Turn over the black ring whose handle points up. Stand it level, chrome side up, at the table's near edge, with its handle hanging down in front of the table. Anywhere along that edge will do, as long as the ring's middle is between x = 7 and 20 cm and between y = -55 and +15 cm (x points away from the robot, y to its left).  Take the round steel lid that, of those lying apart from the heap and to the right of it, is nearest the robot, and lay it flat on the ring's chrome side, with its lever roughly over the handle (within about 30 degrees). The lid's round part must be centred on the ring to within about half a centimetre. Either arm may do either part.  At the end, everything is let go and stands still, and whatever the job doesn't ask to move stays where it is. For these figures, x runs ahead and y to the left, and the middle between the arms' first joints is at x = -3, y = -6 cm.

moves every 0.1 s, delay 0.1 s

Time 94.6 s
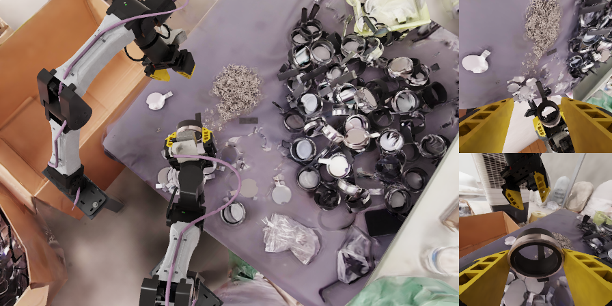C576 R475764332494525597598486510070 L468760368542586471587452485068

R492497498488515507490 L458476505521508503509
R492496498489513506490 L462479504518507503500
R492494497489513507490 L459478505519507503500
R492494497489515507490 L458477506520508503500
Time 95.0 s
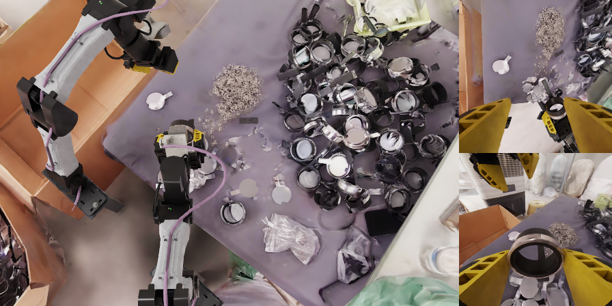C576 R470766332501538592600493502070 L457754370539591483586458472076

R492493497491513506490 L462481505518508503500
R490495497489513507490 L461478506519508503508
R491500496487514507490 L460478506520509503508
R491501497488513506490 L464481504518508503505
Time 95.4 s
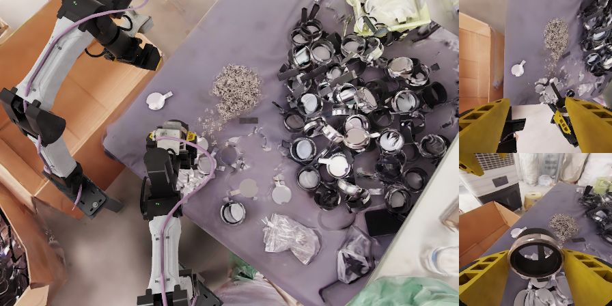C576 R466766332508549587600499492070 L446749373536593495585465460082

R489502496487513507490 L462479505520508503505
R489503495486514507490 L461478506521509503505
R490501496488512506490 L466480507519507503500
R489501494487513506490 L464478509521508503500
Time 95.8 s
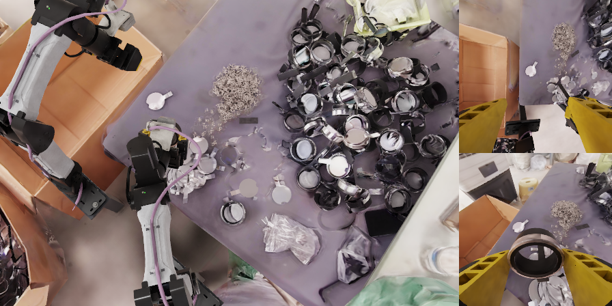C576 R460767332512561578598504481070 L435744374533594507583475450088

R489503493486514506490 L464477510522509503500
R489501494488512506490 L467480509520508502500
R487503493486513507490 L466478509522508503506
R486504491483515507490 L466477509523509503506
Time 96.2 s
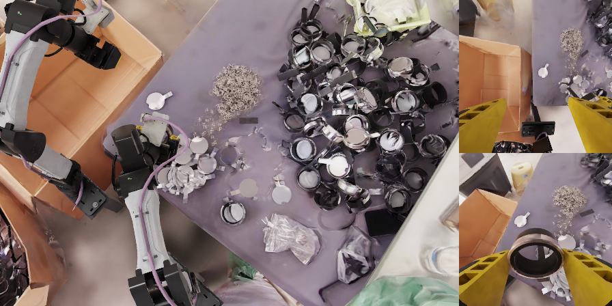C576 R455769332515572568595508471070 L424739377532593520580485443090

R481504492481516508490 L474481508519508502500
R480506490480516508490 L485484507515506501500
R482512485479516509490 L497490504510505501500
R482516482478516509490 L501493503507504500500
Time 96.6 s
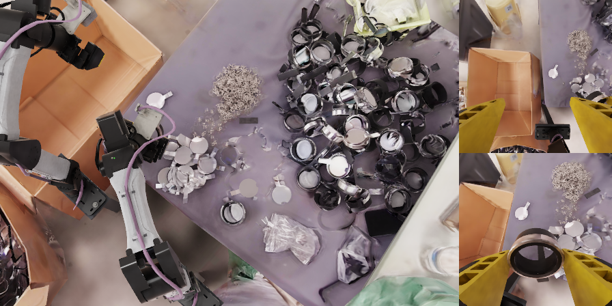C576 R448770333516584552589510456070 L415736379531590531578495437094

R480518481477516510490 L501493502506502499500
R478518481477515510490 L501493502506501499500
R477517481477515511490 L501493502506501499500
R479516481478514510490 L501493501505501499500
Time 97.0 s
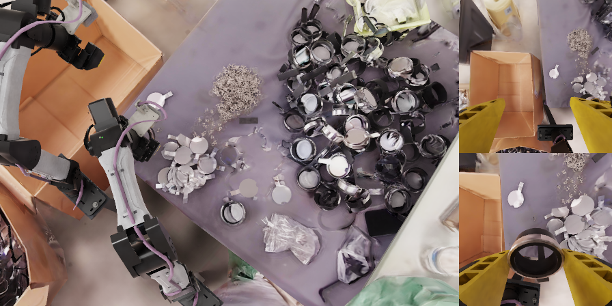C576 R442776332513594532580509441070 L415736379531590532576497436094

R485511482482511507490 L500493501504500499500
R487509482484509506490 L501496500
R488506483486508505490
R488505486487507505490
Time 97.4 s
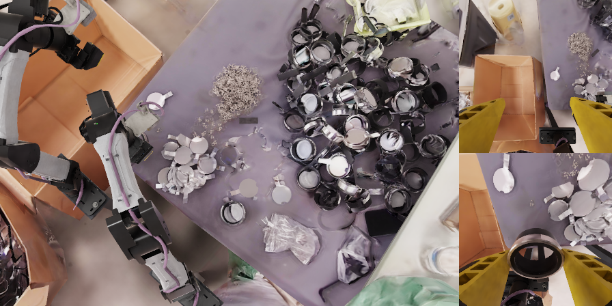C576 R437781329508598516572506431070 L415734379531588535576499435094

R489505487488505504490
R491504487490504503490
R492503487490503503490
R492502488490503503490
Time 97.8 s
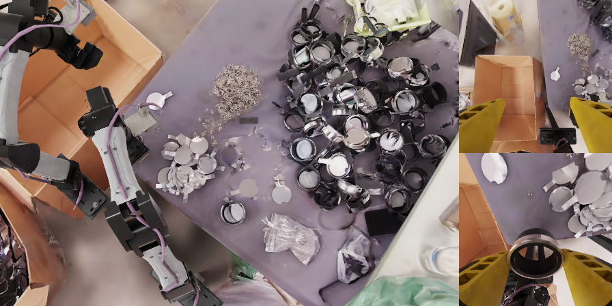C576 R434783329504600508567504426070 L415734379532588536576499435094

R491503490490504503490
R494502490492503501490
R497501489493501500490
R499498489495500500490
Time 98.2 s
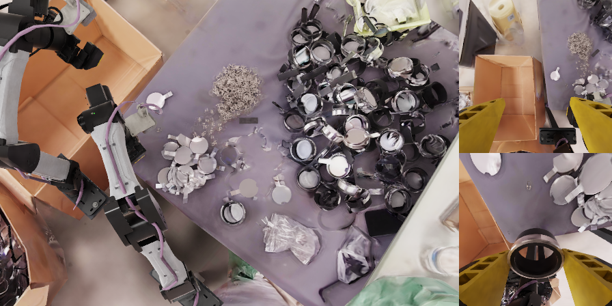C576 R432785328500600503564502423070 L415734379532588536576499435094

R499497491496499499490
R499497492496499499490
R500497492496499499490
R500498493497499499490
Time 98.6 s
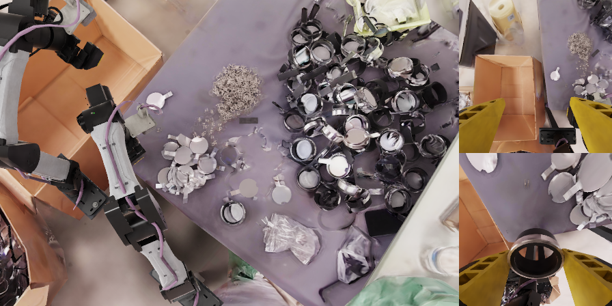C576 R431784327500600501563501423070 L415734379532588536576499435094

R500500494
R500501497
hold
hold
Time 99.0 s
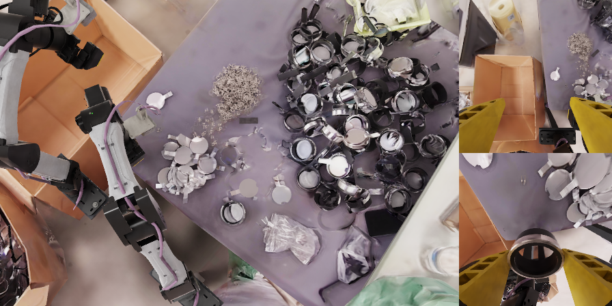C576 R431784326501600499564498423070 L415734379532588536576499435094

hold
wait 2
R500512501
R500524500
R500538499
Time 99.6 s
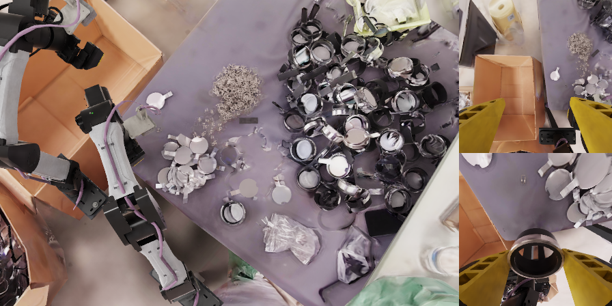C576 R431785326501600498564498423070 L415734379532588535576499435094

R499543500
R497540503
R496530506503500502490
R497526505503500501490
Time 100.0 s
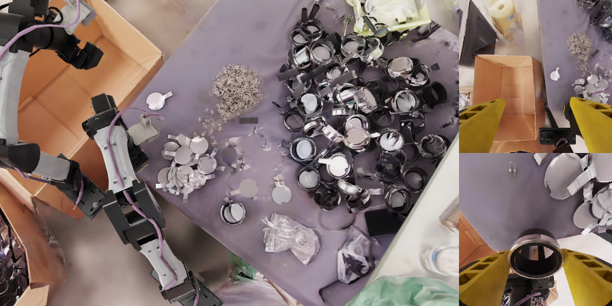C576 R432797324502600496564496423070 L415734379532588535576499435094

R497522504
R499522502
R499521501
R500519500
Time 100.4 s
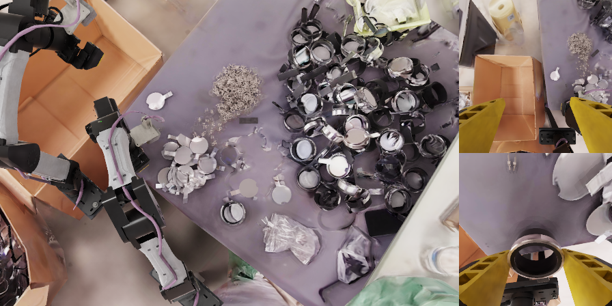C576 R431803325501600498564498423070 L415734379532588535576499435094

R500516500
R501515499
R501513499
R502513498
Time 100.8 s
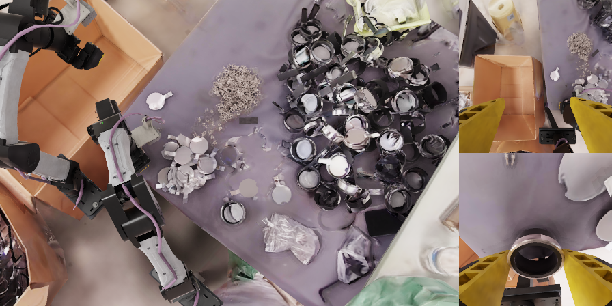C576 R431806326501600499564499423070 L415734379532588535576499435094

R502514498
R502512498
R502510498
R503510497
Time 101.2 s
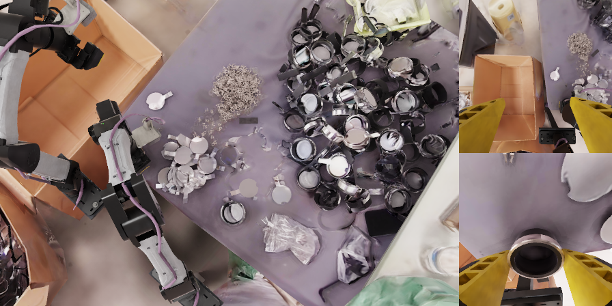C576 R431807326501600499564499423070 L415734379532588535576499435094

R503510497
R503510497
R503510497
R502510497
R503510497
R502508497499500500517
R502507498499500500517
R501502499499500500520
R500496500499500499505
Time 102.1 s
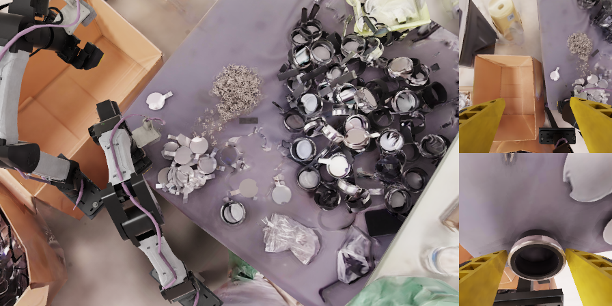C576 R431808326500600499564499423086 L415734379532588535576499435094

R500482500
R500471500
R511462496500499500500
R523456491500498500500
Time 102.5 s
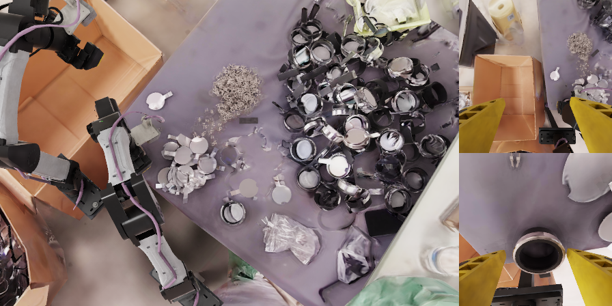C576 R430805327501600499564499423090 L415734379532588535576499435094

R536459487500496500500
R544460487501495501500
R548468484501494500500
R533480486500494500500
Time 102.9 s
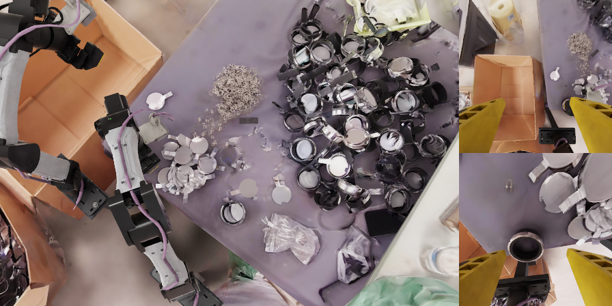C576 R440796325501600498565498424090 L415734379532588535576499435094

R531486485500493500500
R535489486501493500500
R542489484502492500500
R533486492504494501500
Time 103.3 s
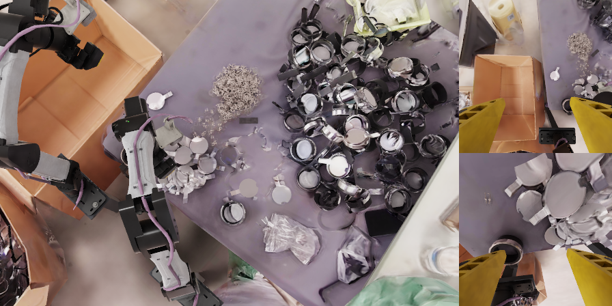C576 R451795320501600494568495427090 L415734379532588535576499435094

R533486495505493501495
R534488494505492501495
R540490489504492501500
R533489492504494501500
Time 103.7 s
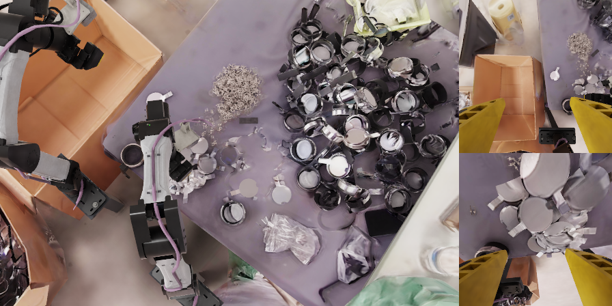C576 R462794317501600494571496430085 L415734379532588535576499435094

R533489493505493501500
R534490492505492500500
R539491489504491500500
R532490492505493500500
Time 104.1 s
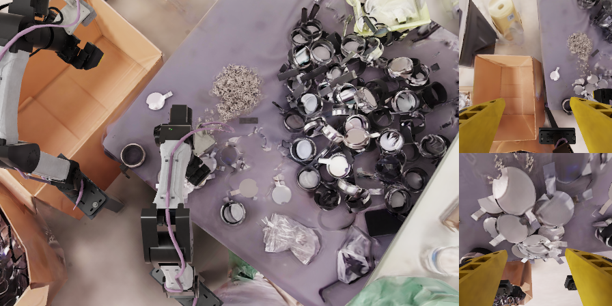C576 R473794314500600494574496433085 L415734379532588535576499435094

R532489493505492500500
R534490491505492500500
R540490489504491500500
R532491491504493500500
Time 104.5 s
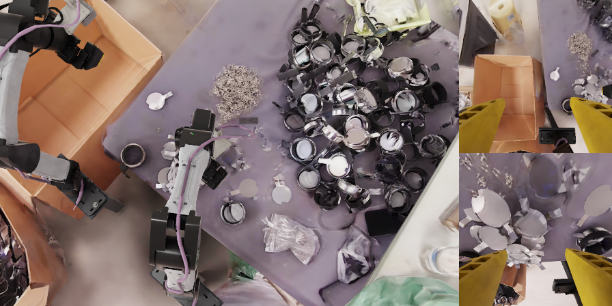C576 R485793311499600495576497436085 L415734379532588535576499435094

R531493491504492499491
R532495490504491499491
R539497488504491499495
R532495491504493499500
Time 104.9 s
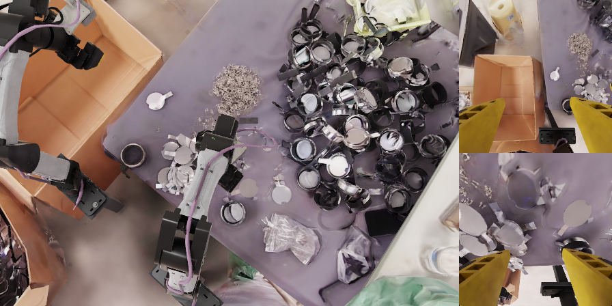C576 R495794308498600495579498439077 L415734379532588535576499435094

R528498493504493499500
R524502494503492499500
R524505493503492499500
R524506493502494499500
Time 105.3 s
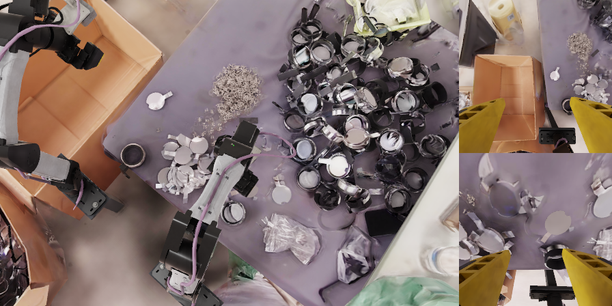C576 R505794305499600497582499442077 L415734379532588535576499435094

R520507493502495500500
R514507496501495500500
R511506496501496500500
R509506497501496500500
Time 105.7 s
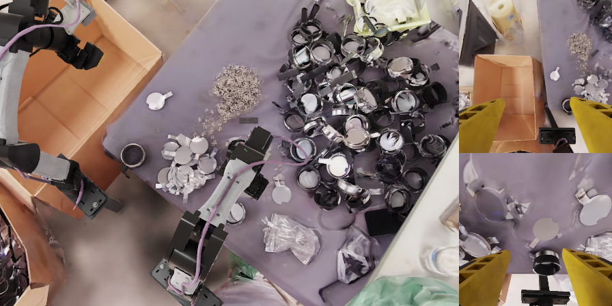C576 R511796303499600498583500445077 L415734379532588535576499435094

R509505496501497500500
R509505496
R509506495
R508506496500498500500
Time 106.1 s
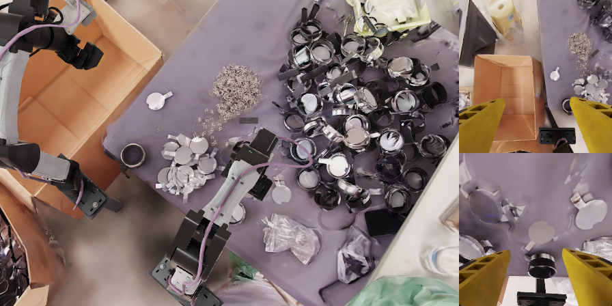C576 R514797303499600498584500446077 L415734379532588535576499435094

R506504497
R503503497
R502501498
R502501498
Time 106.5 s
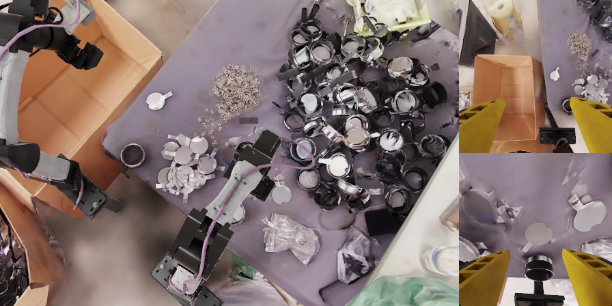C576 R515798303499600498585500447077 L415734379532588535576499435094

R502501498
R502501498
R502501498
R501500498
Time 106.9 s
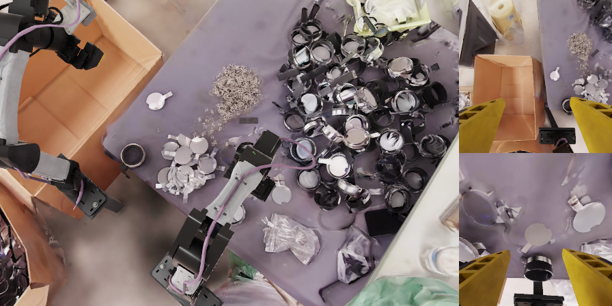C576 R515798302499600498585500448077 L415734379532588535576499435094

hold
hold
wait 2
R501509499501499500493
R501517499501498500493
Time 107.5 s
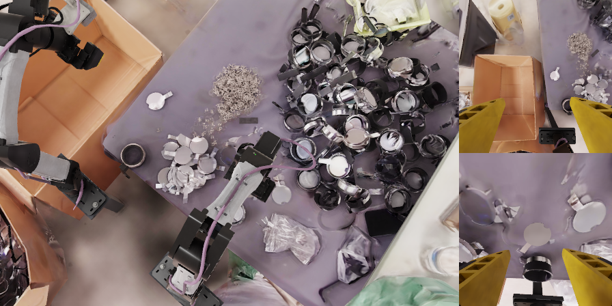C576 R515799302499600498585500448075 L415734379532588535576499435094

R501520499
R502518503
R503517505
R503517504
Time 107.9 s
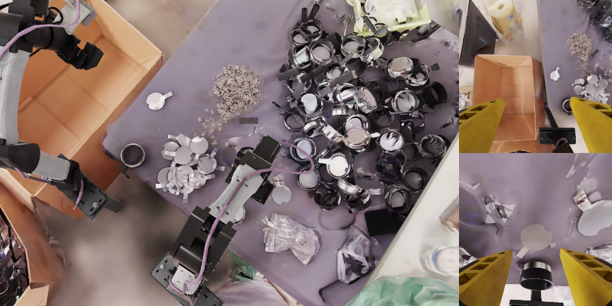C576 R515804301499600498586500449070 L415734379532588535576499435094

R502515502
R501514502
R500511502
R500511501
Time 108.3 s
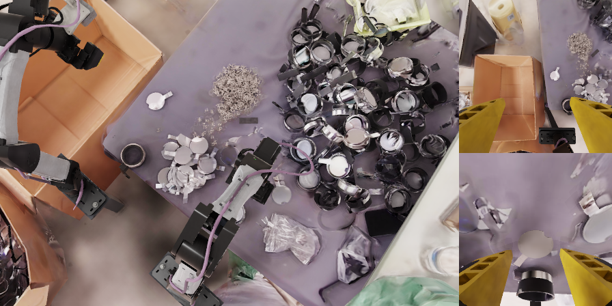C576 R516807301499600499586500449070 L415734379532588535576499435094

R500512501
R499511501
R499509501
R499506501
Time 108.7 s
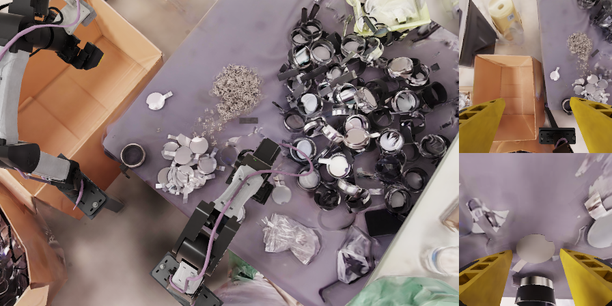C576 R516809301500600499586500450070 L415734379532588535576499435094

R499504501
R499504500
R499504500
R499503500
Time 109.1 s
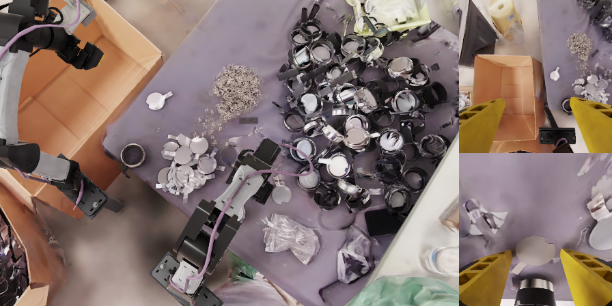C576 R516810301500600499586500450070 L415734379532588535576499435094

R499502500
R499502500
R500502500
R500502500
R500502500499499500460
R500502500499499500460
R499502499499499501460
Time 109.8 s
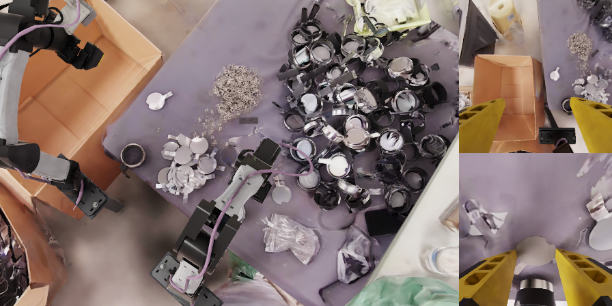C576 R516810302500600499586500450056 L415734379532588535576499435094

R500502499499500501460
R499502499499500501460
R499502499
R499502499
R499502499
R499502499
R499502499
R499502499
R499502499
R499502499
R498499499
R497496499
R493482498
R490469497
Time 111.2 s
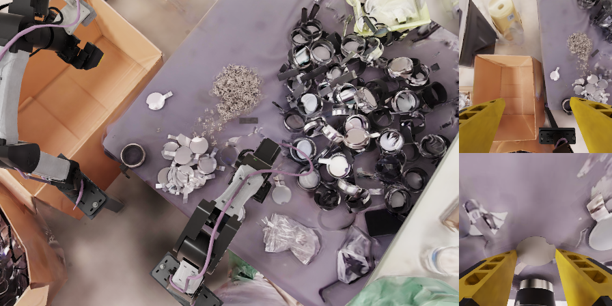C576 R516810301500600499586500450055 L415734379532588535576499435094

R479455500500498500490
R470442507502495499490
R462443512504493498490
R459452512504493498490
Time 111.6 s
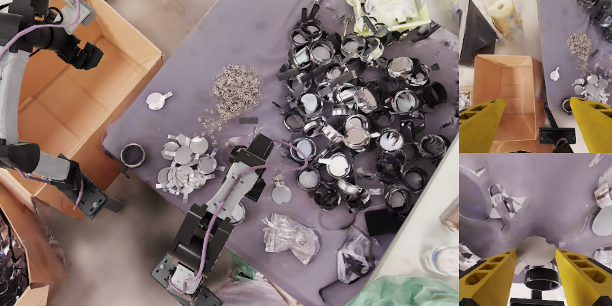C576 R510803302498600496589500454055 L415734379532588535576499435094

R458464509502494499490
R458473509501494500490
R458477511502494499490
R458478513504494499490
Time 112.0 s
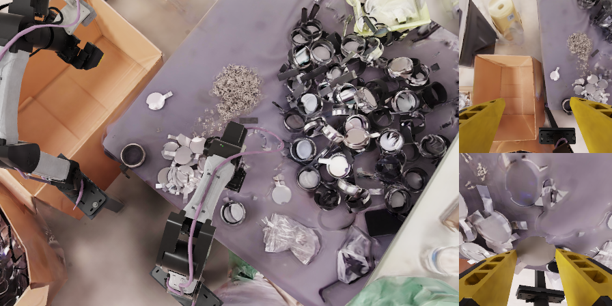C576 R496796306499600495593500464055 L415734379532588535576499435094

R471480510504497499490
R472480511505498499490
R469480513505497499490
R461482515505495499490
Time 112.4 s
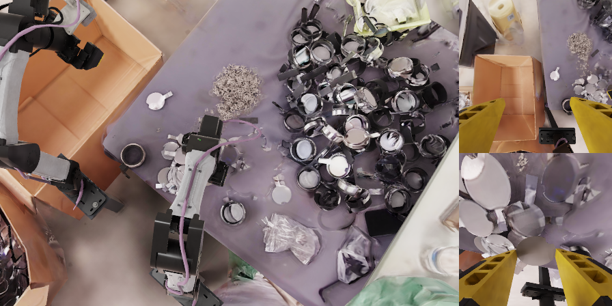C576 R485795309499600495596500471055 L415734379532588535576499435094

R468483512505496499490
R470486511504497500490
R468488512503497500490
R462488515503495500490
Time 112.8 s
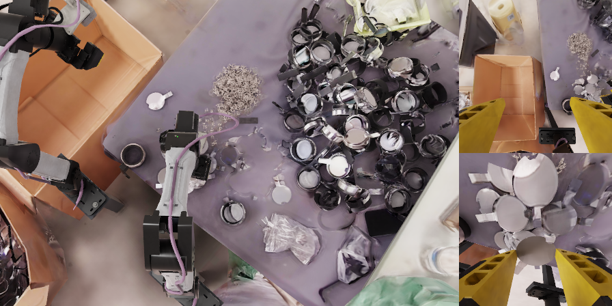C576 R474794312499600497598500479055 L415734379532588535576499435094

R468489512502496500490
R469491510501496500490
R468491510501496500490
R461491513502495500490
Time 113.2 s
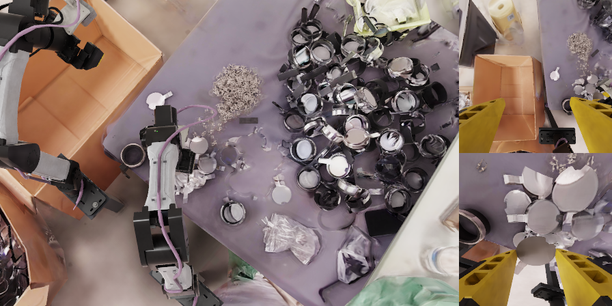C576 R463794316500600498599500486055 L415734379532588535576499435094

R468491510502496500490
R468493510502496500490
R468495510502496500490
R462496513502494500490
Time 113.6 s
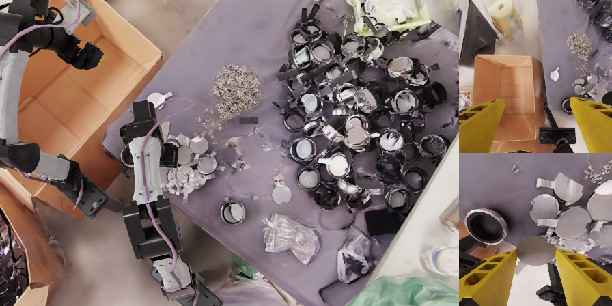C576 R452795319500600498600500494055 L415734379532588535576499435094

R469495509502495500490
R470495510502496500490
R473495510502497500490
R471496512502496500490
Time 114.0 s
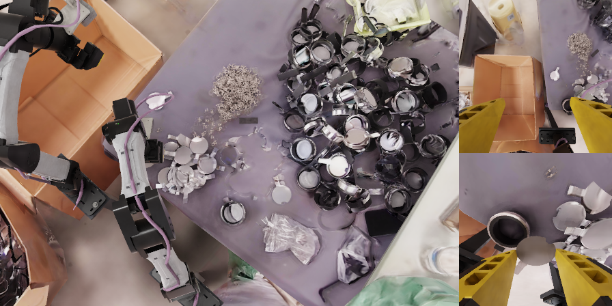C576 R441797322500600498600500501055 L415734379532588535576499435094

R472496508502496500490
R481494504
R487495503501499500490
R491497504
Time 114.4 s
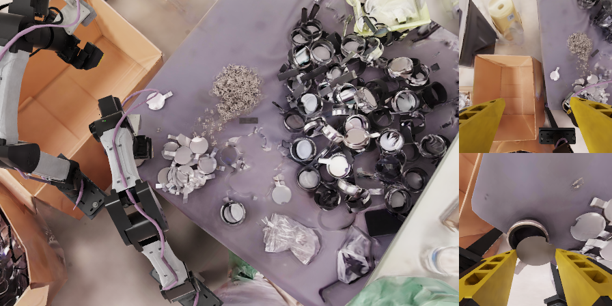C576 R434799325500600498600500506055 L415734379532588535576499435094

R491499504
R490499503502499500490
R490498505
R491495506503500501490
